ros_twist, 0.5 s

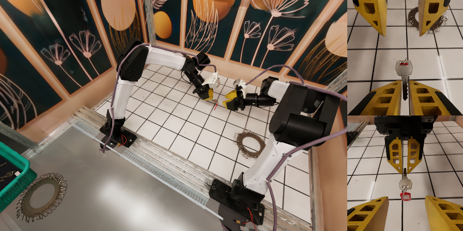R 369 -116 138, -1 89 -45, 100 0 -2, 45. L 366 -40 117, -3 -75 -66, -100 1 3, 6. Camera -185 -131 637, 54 30 -79, 49 -87 0

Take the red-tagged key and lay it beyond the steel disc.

right_twist: {linear: {x: 0.002, y: 0.001, z: -0.001}, angular: {x: 0.00, y: 0.00, z: 0.00}}
right_gripper: {position: 0.044}
left_twist: {linear: {x: 0.000, y: 0.000, z: -0.003}, angular: {x: 0.01, y: 0.00, z: 0.00}}
left_gripper: {position: 0.000}
